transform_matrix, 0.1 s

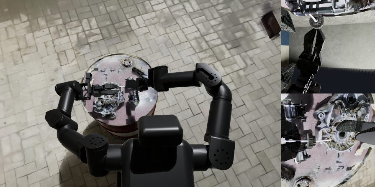R 463 115 126, 27 48 -84, 94 5 33, 3. L 420 195 186, 8 -100 0, 0 0 100, 65. Camera -19 53 1298, 34 0 -94, -1 -100 -1
right matrix: -0.198 0.944 0.265 0.463 0.877 0.049 0.479 0.115 0.439 0.327 -0.837 0.126; gripper: 0.003
left matrix: 0.997 0.002 0.083 0.420 0.083 -0.005 -0.997 0.195 -0.002 1.000 -0.005 0.186; gripper: 0.065

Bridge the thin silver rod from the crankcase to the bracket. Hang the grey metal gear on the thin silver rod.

right matrix: -0.244 0.935 0.257 0.464 0.861 0.087 0.501 0.119 0.446 0.343 -0.827 0.102; gripper: 0.000
left matrix: 0.997 0.002 0.082 0.420 0.082 -0.006 -0.997 0.195 -0.002 1.000 -0.006 0.186; gripper: 0.066
